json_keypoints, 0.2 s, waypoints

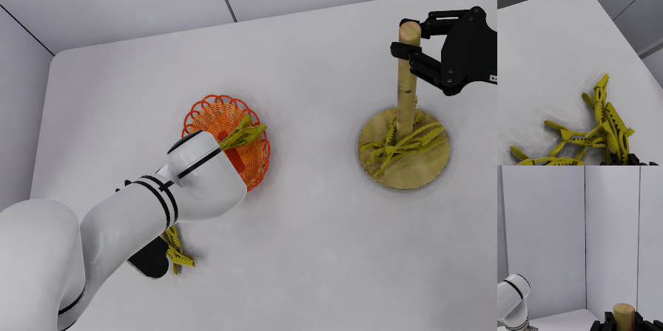R 467 -46 322, 39 91 -9, 92 -40 0, 22. L 375 371 35, 8 61 -79, 61 59 52, 13. Camera 144 -12 863, 33 22 -92, 2 -97 -22
{"right": {"points": [419.2, -156.1, 332.0, 447.5, -38.1, 321.7, 485.6, -54.6, 321.8]}, "left": {"points": [364.6, 298.3, 129.6, 384.8, 380.8, 43.2, 364.4, 361.1, 26.0]}}

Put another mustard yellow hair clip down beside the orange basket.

{"right": {"points": [419.6, -156.2, 331.6, 457.7, -42.4, 321.6, 476.1, -50.3, 321.7]}, "left": {"points": [364.8, 298.8, 133.8, 380.9, 376.3, 43.0, 368.6, 364.3, 32.8]}}
